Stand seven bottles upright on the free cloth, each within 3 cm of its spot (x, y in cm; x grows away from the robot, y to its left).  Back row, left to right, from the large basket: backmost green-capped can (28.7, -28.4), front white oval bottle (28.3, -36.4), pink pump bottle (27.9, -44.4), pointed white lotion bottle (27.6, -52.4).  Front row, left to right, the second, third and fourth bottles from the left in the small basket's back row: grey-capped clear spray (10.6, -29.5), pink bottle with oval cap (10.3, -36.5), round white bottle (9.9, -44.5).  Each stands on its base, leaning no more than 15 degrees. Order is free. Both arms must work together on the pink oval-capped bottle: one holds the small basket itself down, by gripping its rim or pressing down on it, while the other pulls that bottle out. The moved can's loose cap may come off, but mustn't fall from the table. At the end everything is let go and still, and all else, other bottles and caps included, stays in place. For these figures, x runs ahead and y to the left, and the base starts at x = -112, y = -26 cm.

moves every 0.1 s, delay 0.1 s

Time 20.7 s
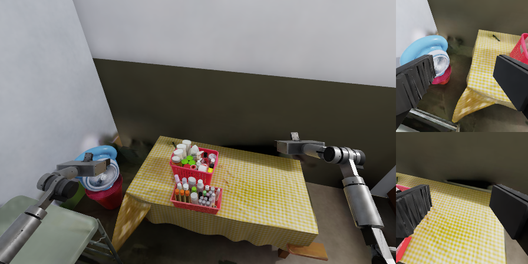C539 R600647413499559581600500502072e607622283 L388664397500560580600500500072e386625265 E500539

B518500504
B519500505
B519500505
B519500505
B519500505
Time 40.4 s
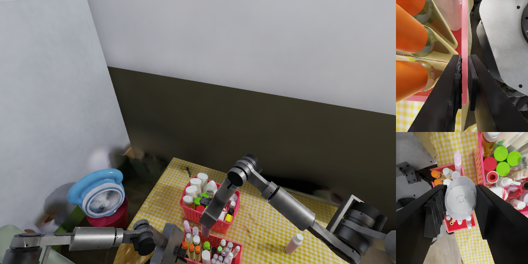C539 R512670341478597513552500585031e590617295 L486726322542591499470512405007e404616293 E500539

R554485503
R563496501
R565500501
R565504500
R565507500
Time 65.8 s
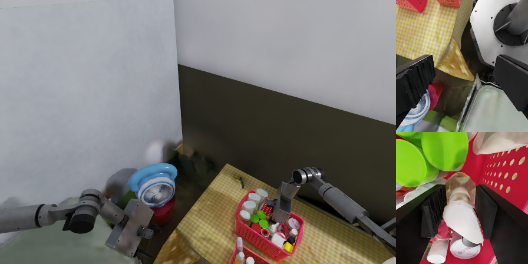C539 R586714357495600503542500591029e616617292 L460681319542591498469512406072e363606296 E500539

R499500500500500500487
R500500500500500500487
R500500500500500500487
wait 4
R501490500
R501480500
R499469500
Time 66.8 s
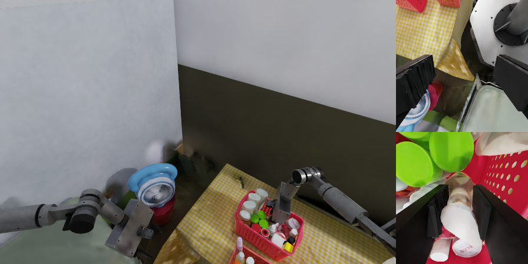C539 R585710357495600502541500591028e617617292 L460681319542591498469512406072e363606296 E500539

R499460501
R501451501
R501442502
R502439502
R502438502
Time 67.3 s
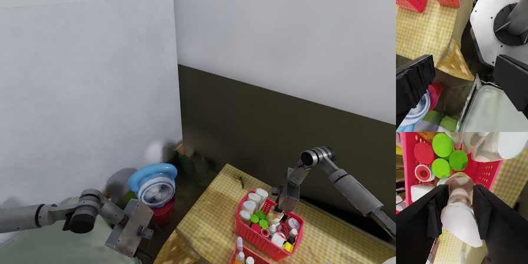C539 R586683356495600502541500591028e625614292 L460681319542591498469512406072e363606296 E500539

R522454495501505500490
R540470488501509500490
R552486482500511500490
R558496480500513500490
R561501477500513499490
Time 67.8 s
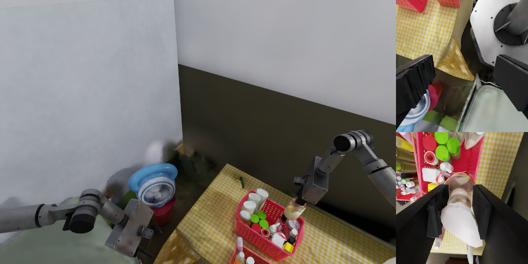C539 R606667349495600503555500583028e638609285 L461681319542591498469512406072e363606296 E500539

R558501477500513499490
R560505477499513500490
R559509478500513500490
R556518478500510499490e515493464
R554525477499506500490e510494468
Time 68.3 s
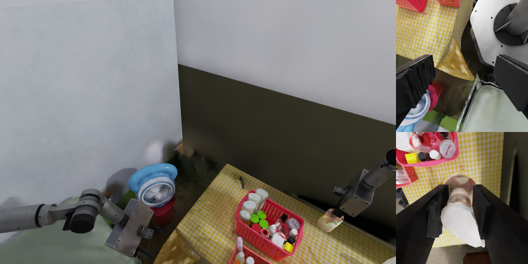C539 R637671339497600505572499569028e652604267 L461681319542591498469512406072e363606296 E500539

R549530479499505500490
R549534480499506500490
R548535480499506500490
R548534480500506500490
R546536480500505500490
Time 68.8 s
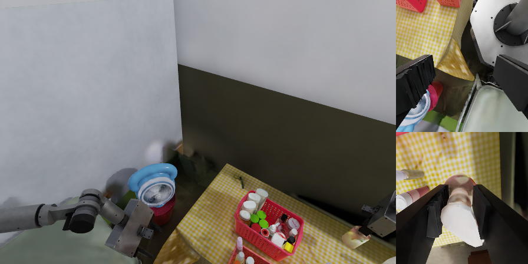C539 R664689329497600506578499562028e655603258 L460681319542591498469512406072e363606296 E500539

R545538481499506500490
R530541486499504500490
R516544494
R504534499
R499523501
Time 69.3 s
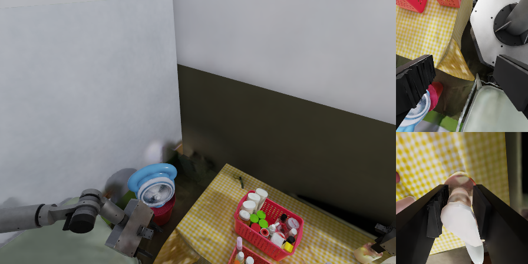C539 R678710322498600504582500558028e653605260 L460681319542591498469512406072e363606296 E500539

R498514501
R499508500
R499504500
R499501501
hold
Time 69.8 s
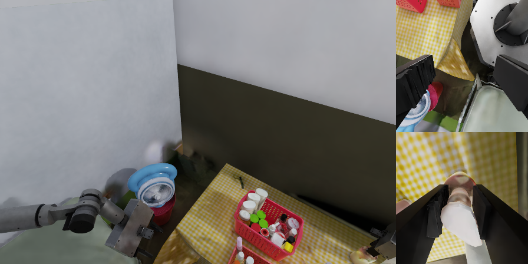C539 R677714323497600505582500558028e650606263 L460681319542591498469512406072e363606296 E500539

hold
hold
hold
R500500500500500500518
R500500500500500500518
R500500500500500500506
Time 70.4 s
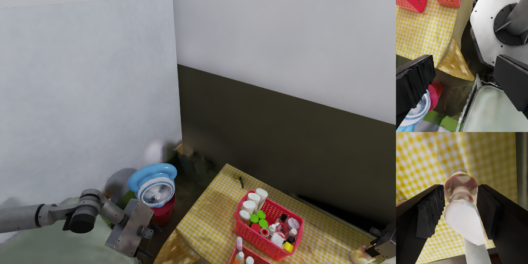C539 R677714323497600505582500558046e651606263 L460681319542591498469512406072e363606296 E500539

hold
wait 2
R500484500
R500468500
R493456504500501500526
R486449505500503500526
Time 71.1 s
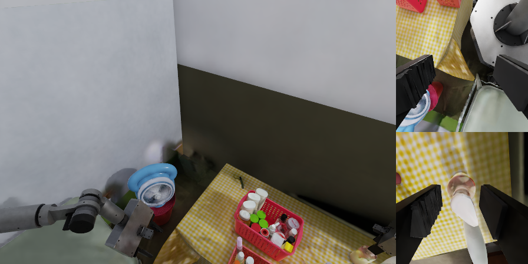C539 R675703324497600505582500557066e652605259 L461681319542591498469512406072e363606296 E500539

R467465512501507500506
R450485516501510500500
R441493519502510500500
R443494520502511500500
R443495520501511501500
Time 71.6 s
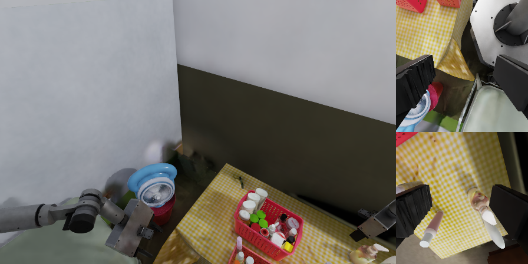C539 R652692332498600507592499540072e649608257 L460681319542591498469512406072e363606296 E500539

R441494521502510500500
R440494521502510500500
R442494521502511501500
R440494522502511501500
R440494521501510501500
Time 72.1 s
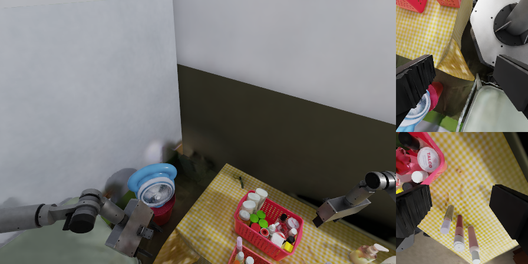C539 R621689342500599510598498519072e633617266 L460681319542591498469512406072e363606296 E500539

R442493521501510501500
R442493521502511500500
R440493521502511500500
R439493521502510501500
R439493521502510501500
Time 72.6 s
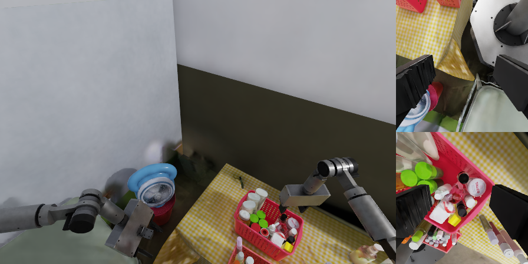C539 R590686353502599513600499497071e612622278 L460681319542591498469512406072e363606296 E500539

R439493520501511501500
R442493519501510501500
R447494518502509500500
R458495514501507500500
R469495510501505501500
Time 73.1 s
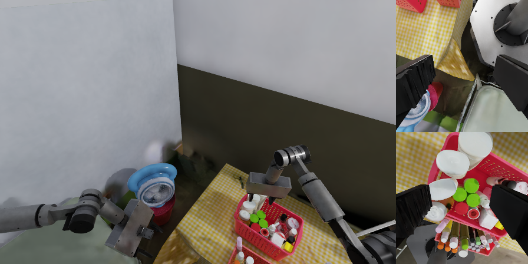C539 R561683362503599513598500479071e593620289 L460681319542591498469512406072e363606296 E500539

R484498505
R497499502
hold
hold
R499514499
R498527499
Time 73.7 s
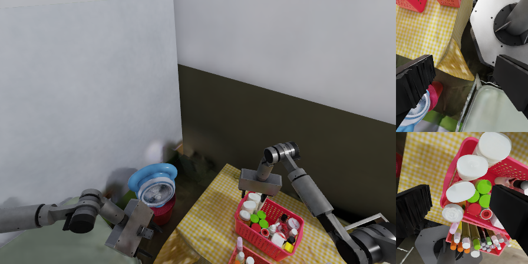C539 R558685364503599515597501476071e588619291 L460681319542591498469512406072e363606296 E500539

R499532498
R500533499
R500526499
R500520499
R500517500
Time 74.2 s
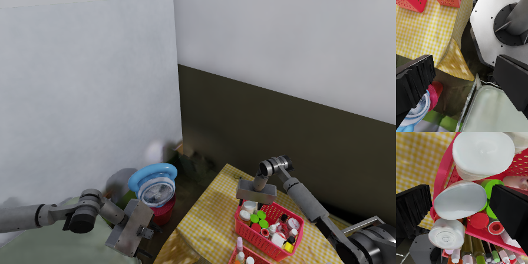C539 R558700364503599514597500476071e588619290 L460681319542591498469512406072e363606296 E500539

R501515499e504499505
R501508500499499500473e504499505
R501501501500499499473
R500499501500500500490
R500500500500500500490
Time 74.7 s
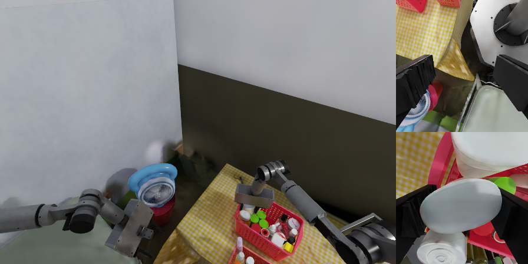C539 R557704363503599513597500477055e588619291 L460681319542591498469512406072e363606296 E500539

R500500500500500500490
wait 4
R500490500
R500481500
R500471501
R501464500
R501453500
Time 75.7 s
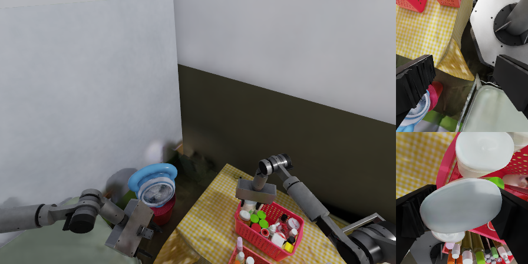C539 R557692363503599513597500477055e589618292 L460681319542591498469512406072e363606296 E500539

R500444502
R499441502
R499441503
R512448499
R526454496
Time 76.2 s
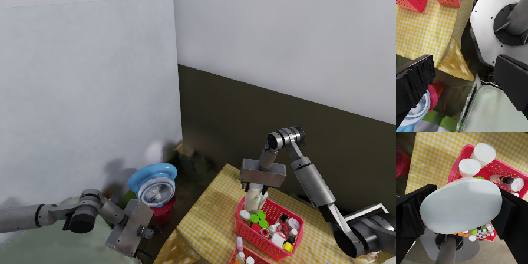C539 R559662362503599513597500477055e592617295 L460681319542591498469512406072e363606296 E500539

R542475491
R554494487501499500490
R560501484
R559502483
R560500484500500499490
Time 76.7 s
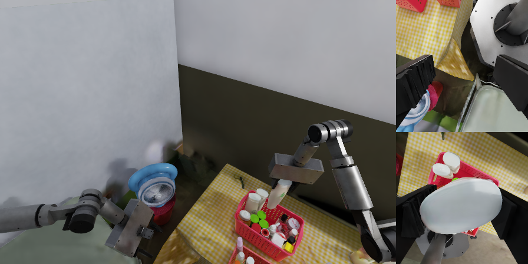C539 R586655355503599514598501478055e608618290 L460681319542591498469512406072e363606296 E500539

R560500484
R560501484500499500490
R560501483
R559501483
R558501483
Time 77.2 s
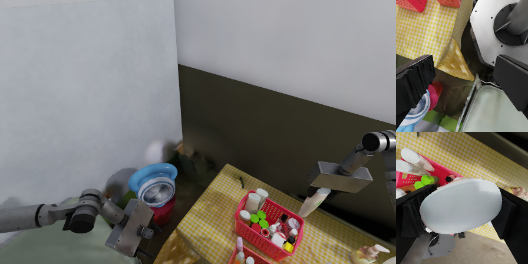C539 R617655347502599514598501480055e628617277 L460681319542591498469512406072e363606296 E500539

R557510483499499499490
R555518484
R549530484
R543539486
R539543486499500500490
